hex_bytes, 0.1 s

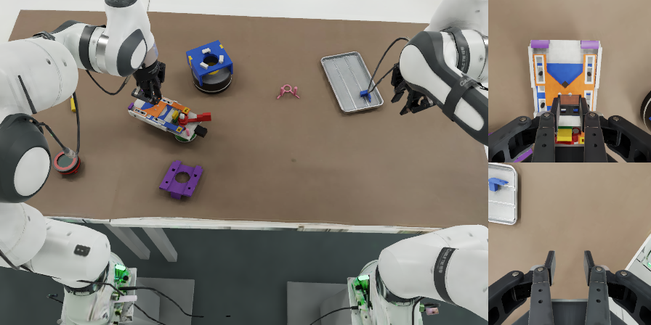R 409 784 553, 0 100 0, 38 0 -92, 37. L -243 913 662, 2 100 -2, 44 1 90, 27. Camera 1031, 2 90 44, 100 -2 0

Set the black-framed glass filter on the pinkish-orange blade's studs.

80080080080080080093B8057FE8268027FA80AFEE
